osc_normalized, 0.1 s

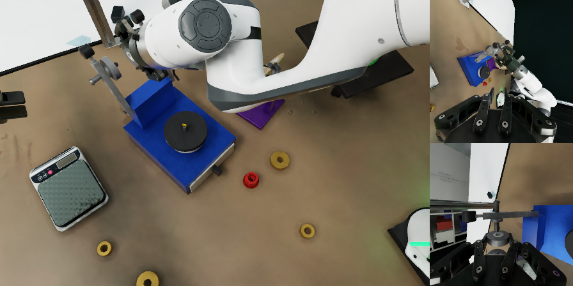R 649 -22 258, 66 26 -71, -66 -26 -70, 56. L 496 179 396, 1 -91 -42, 1 -42 91, 30. Camera 136 4 788, 39 -18 -90, -42 -91 0

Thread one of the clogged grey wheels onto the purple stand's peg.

[-0.071, -0.009, 0.064, 0.000, 0.000, 0.000, 0.64, 0.000, 0.000, 0.000, 0.000, 0.000, 0.000, 0.33]
